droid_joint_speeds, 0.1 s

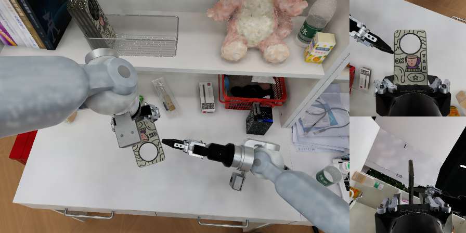R joints -19 42 -48 86 -72 21 50, 452 31 257, 9 99 12, -47 -7 88, 43. L joints -77 -72 118 -106 -26 -11 43, 483 106 288, 26 -2 -97, -36 93 -12, 80. Camera 170 -18 922, 48 4 -88, 8 -100 0

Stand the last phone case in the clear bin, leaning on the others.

[0.01, 0.06, 0.01, 0.01, 0.02, -0.01, -0.07, 0.59, 0.00, 0.00, 0.00, 0.00, 0.01, 0.00, 0.01, 0.33]
